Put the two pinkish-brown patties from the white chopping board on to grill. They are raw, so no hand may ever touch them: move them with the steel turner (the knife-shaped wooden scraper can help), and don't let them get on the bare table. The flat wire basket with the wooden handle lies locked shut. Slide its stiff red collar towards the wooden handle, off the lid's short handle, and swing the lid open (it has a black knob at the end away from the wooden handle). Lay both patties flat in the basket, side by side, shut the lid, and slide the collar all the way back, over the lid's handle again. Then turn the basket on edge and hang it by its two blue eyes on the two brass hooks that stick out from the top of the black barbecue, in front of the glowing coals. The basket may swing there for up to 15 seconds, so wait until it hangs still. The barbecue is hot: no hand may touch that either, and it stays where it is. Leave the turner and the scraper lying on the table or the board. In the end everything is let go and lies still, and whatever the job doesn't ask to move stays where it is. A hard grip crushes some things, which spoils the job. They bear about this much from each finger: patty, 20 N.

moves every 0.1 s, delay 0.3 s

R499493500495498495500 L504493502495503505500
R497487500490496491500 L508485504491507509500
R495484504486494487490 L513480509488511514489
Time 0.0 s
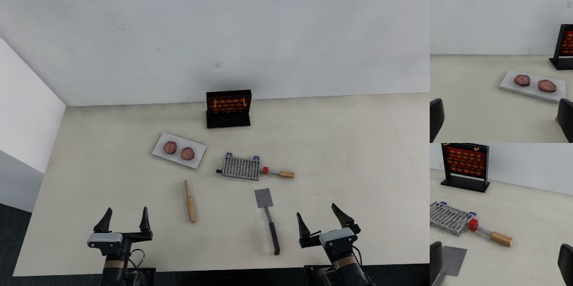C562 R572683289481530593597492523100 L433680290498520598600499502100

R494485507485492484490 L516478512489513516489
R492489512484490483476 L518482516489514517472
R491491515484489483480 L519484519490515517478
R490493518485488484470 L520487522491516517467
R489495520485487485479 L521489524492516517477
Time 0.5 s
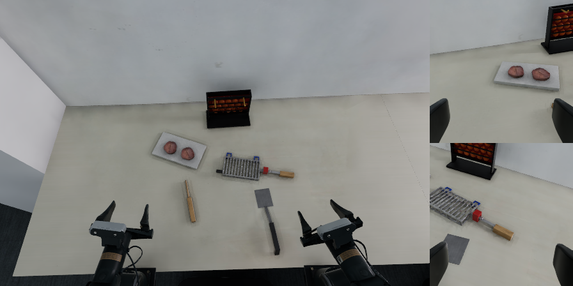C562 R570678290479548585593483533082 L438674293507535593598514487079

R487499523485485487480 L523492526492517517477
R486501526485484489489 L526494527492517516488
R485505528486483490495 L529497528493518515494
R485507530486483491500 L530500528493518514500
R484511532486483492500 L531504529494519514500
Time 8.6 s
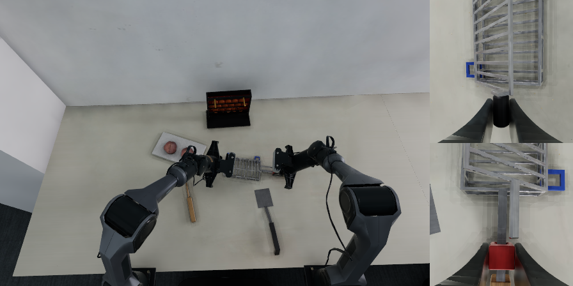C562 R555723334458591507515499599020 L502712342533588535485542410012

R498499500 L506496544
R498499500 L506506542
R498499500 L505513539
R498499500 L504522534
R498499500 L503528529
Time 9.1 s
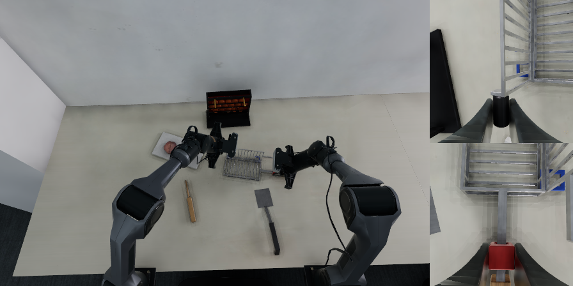C562 R555723334459591507516500599020 L505709359533587537485543411012

L501520518
L500511509
R498500500500500500523 L499502504501500500524
R499499501500500500523 L500498503501501500524
R499499501500500500519 L500497503501500500519
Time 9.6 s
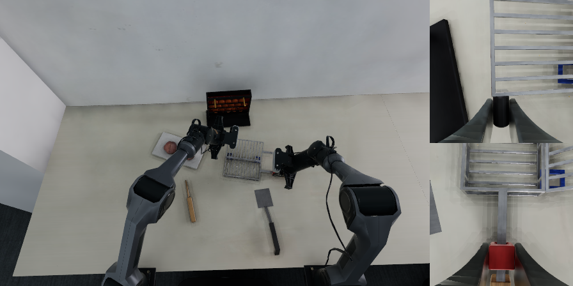C562 R555723334459591506515500599020 L506718368533587537485543411012

R496496502 L502495504
R495494502501502503500 L503494505502498498500
R495495502501502503500 L503494505502498498500
R495495502 L502494504
R497496501 L502495504
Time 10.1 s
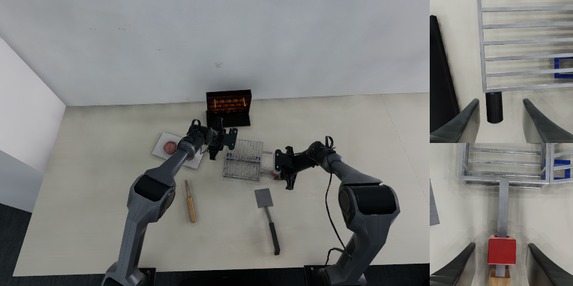C562 R557725334461592506514499599042 L505720368532588536482542411035

R498497501 L501496503
R499484500 L498486497500497498500
R499471499 L494476491499495498500
R490462484494504497500 L490475480498488497500
R482460471489508494500 L486481470496483496500
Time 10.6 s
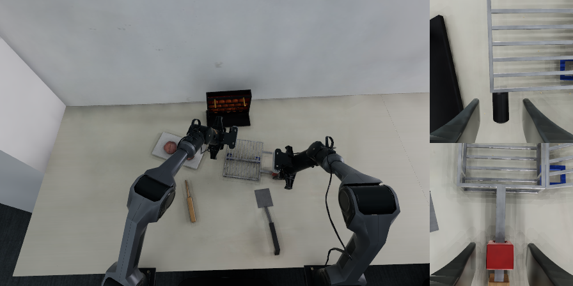C562 R555722334459591507515499599042 L505717368532587538486544411036

R476470458486512489500 L486492464494479495505
R474481450486514487500 L488498463494478495505
R478492446488517485500 L489500464494477494505
R483497445489518484500 L489500464495477494500
R489499447493519484500 L489500465495477495500
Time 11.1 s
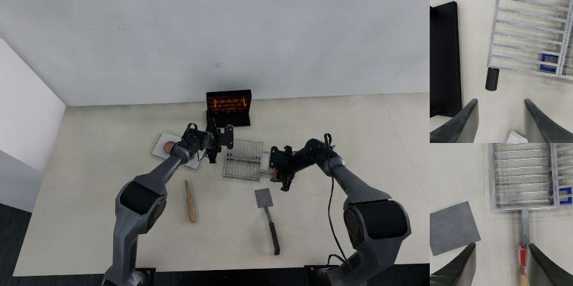C562 R548709323467594501526509596042 L500711359528587541509540409040

R492499449496520484500 L488501465495477495500
R497500452500521485500 L488502465495477495500
R499501456503521486500 L488502465495477494500
R503502460507521488500 L488503465495476494500
R504502465510521490500 L488503464495476495500
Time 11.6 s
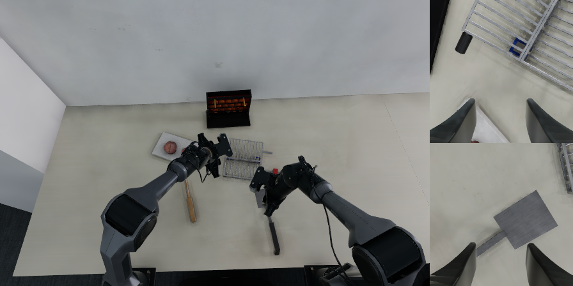C562 R542708299487599495551511586042 L495710345519588543542532415042

R506501470512520493500 L487504464495477495500
R507501474514520496500 L486504464495477495500
R507502477515519499500 L484505463494477496500
R507502480516519502500 L484506462494476496500
R506503484516518506500 L483506462494476497500
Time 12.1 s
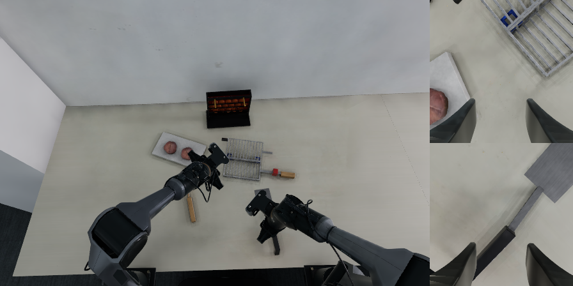C562 R545708280502600509574492567042 L491710331512589544573522435042

R505503486516517509500 L482506463494476497500
R504504488515516512500 L482506463493476497500
R502504489514515515500 L482506463493476497500
R500507492511513516500 L481506462494476497500
R498510494509511516500 L481507462494476497500
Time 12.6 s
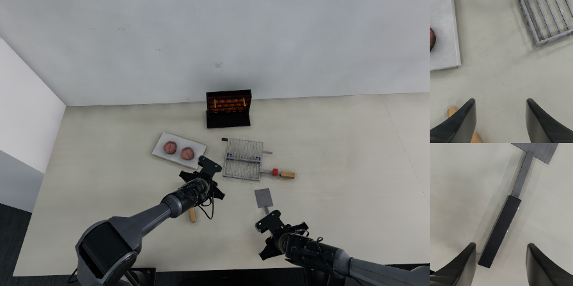C562 R549710272500597526587487547042 L487711318505591541590513459042

R496507498506506512500 L481507462494476497500
R495503501504502507500 L481507463494476498500
R495499502502499504500 L480507462493476498500
R495499502 L480508461493476497500
R496499502 L481511464493478498500
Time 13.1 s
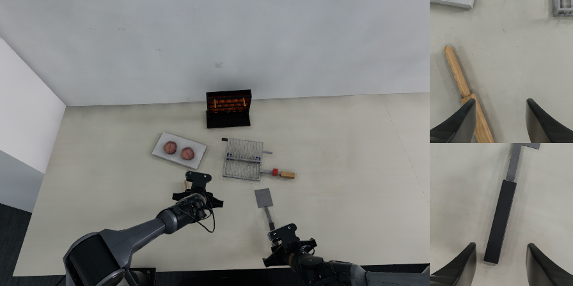C562 R550713269489592536595499533042 L482712304499593536600503494042

R497499502 L483513468494480498500
R498499502 L487511478495487500500
L490507486497493501500
L492504491498498502500
L493503493498499503500
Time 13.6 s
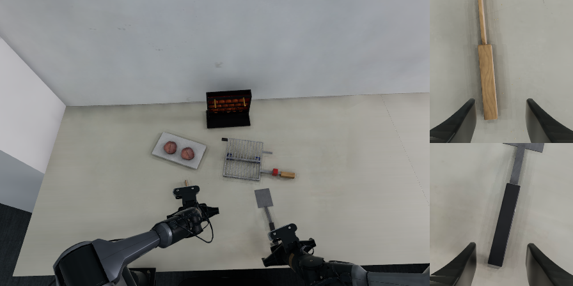C562 R549713269487592537594500534042 L478715294496595530598498519042

L493503493498500503500
L493503494498500503500
L494503495
L495502496
L498501498
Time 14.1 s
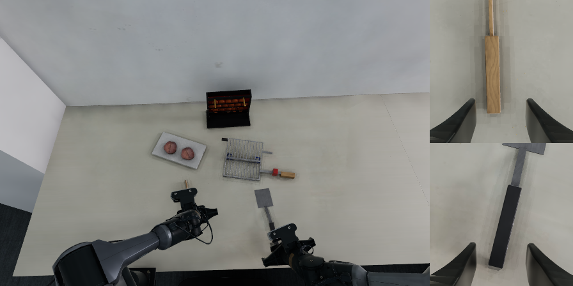C562 R549713269486592537594500534042 L478716293495595530598498521042

hold
hold
hold
R499512502 L500511501
R498523504 L500523502
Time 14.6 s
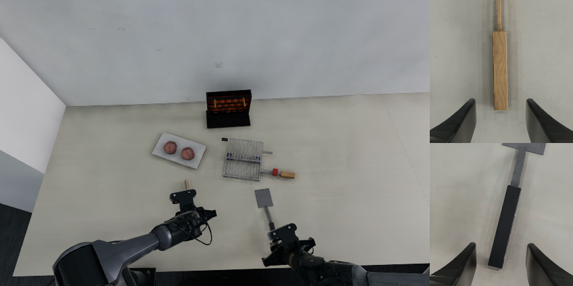C562 R549713269486592537594500534042 L477716292494596528598500521042

R498527504 L500529503
R498526503 L501527505
R498519503 L502520505
R499515502 L502515505
R500509501 L502510504
R501505500 L501506503
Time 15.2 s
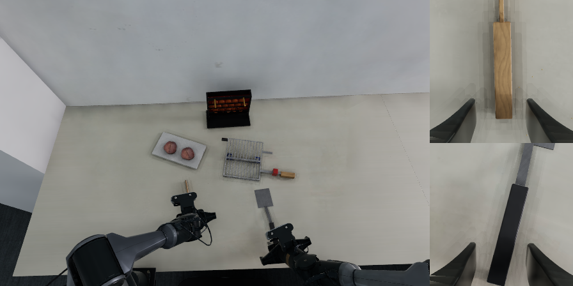C562 R548721271484591537593502536042 L476724291493596528598501521042

R502503500500502498460 L500504502500500499460
R503503500500502498460 L500503502500500499460
R503503500500501498473 L500503502500500500472
R503503500500500498486 L500503502500500500485
R502502500500500498486 L500502501500500500486
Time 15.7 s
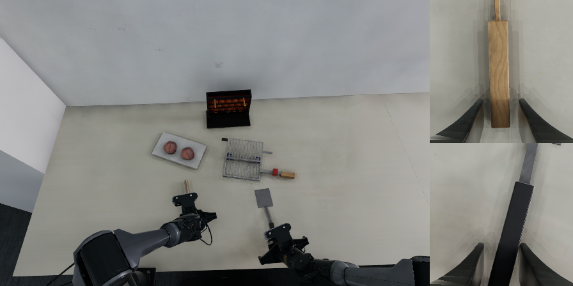C562 R547723271484592537594502535016 L476726292494596528598500521015

R502501500500501498486 L500502501500500500486
L500502501
hold
R502489500 L499491501
R501476500 L498480503500501500490
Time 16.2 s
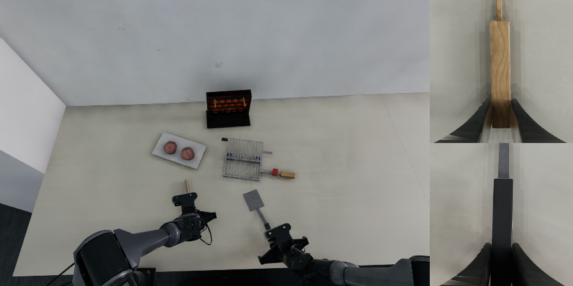C562 R547723271484591537594502535016 L476726292494596528598500521015

R500458503500499499490 L490471516500508500490
R494443505499497501490 L483464529500514500490
R486442517498492501490 L478469540500519500490
R482446528497488501490 L476474543500522500490
R475459541497483501490 L476480544500523500490
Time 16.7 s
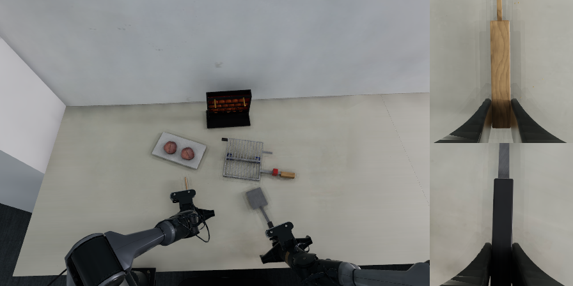C562 R548712273489592537594498535016 L472720298496596528599501512015

R469469550498479501490 L477481545501524499490
R465480556498477500490 L479483547501524498490
R463486559499476501490 L479485548501524498490
R461489562500476502490 L479487547501524498490
R462491563500477503490 L478489546501524499490
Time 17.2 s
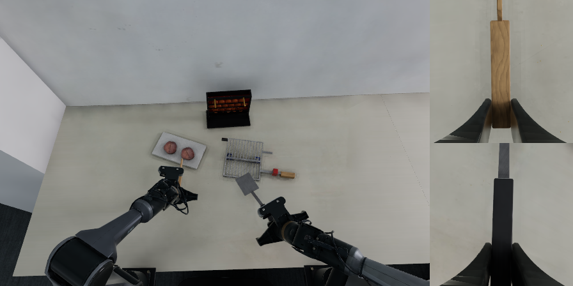C562 R541701287488595527586496551016 L460715313502597525599502485015

R462493564500478502490 L478493543500524499490
R464495563500478502490 L479497542500523499490
R467499558500479501490 L488504529500517499490
R470503555500480501490 L496510518501511499490
R478508539501487501490 L502507508501506498490
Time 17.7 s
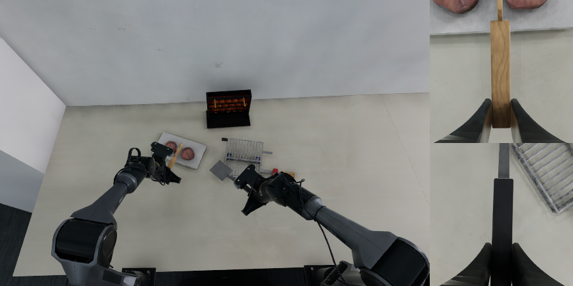C562 R527702310484597516565499576016 L448714332510597522590501456015

R486510525502492502490 L505500506502503498490
R492504513503497503490 L505494506503501498490
R493495511504499504490 L505492506502500498490
R493491511505500504490 L505492505
R494490510504500504490 L505492505
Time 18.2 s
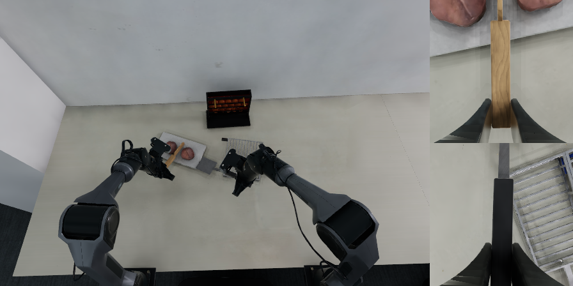C562 R520709322484598508551501586016 L446718335512597520585500447015

R494490509504500504490 L504493504
R495490509504500504490 L503495502
R495491508504500503490 L502497500
R496492507503500503490 L501498499
R497493504502500502490 L500498500
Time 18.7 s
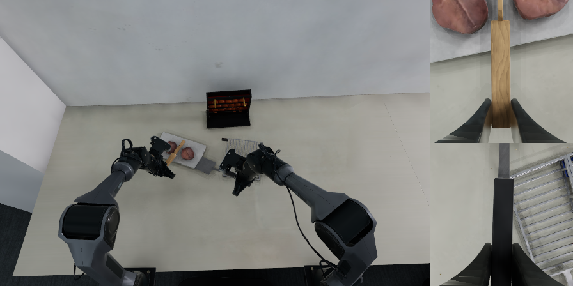C562 R520709323483598509550501587016 L447717336513597521585500447015

R499495502 L500498500
R500497501
R500498500
R500497500
R500498500
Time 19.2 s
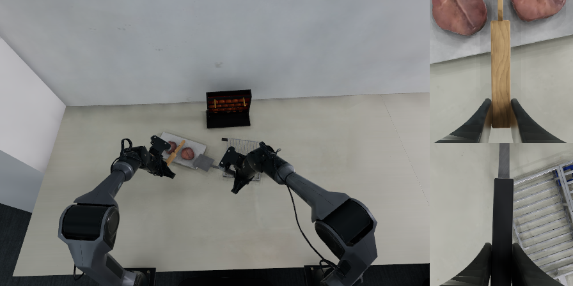C562 R519708325481598511550500586016 L447717336514597521585499447015

hold
hold
hold
R498509502 L500510499501499500490
R496518503501501501490 L500521497502499499490
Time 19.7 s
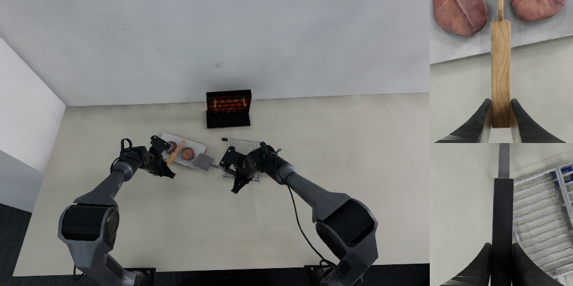C562 R519707325480597511550500587016 L447717336514597521585499447015

R496519503 L500522498
R499520500 L500520497
R501517496498500498490 L500514498
R501513495497499498490 L499509498
R495511499497499498490 L499508498
R489510503498499498490 L500508497
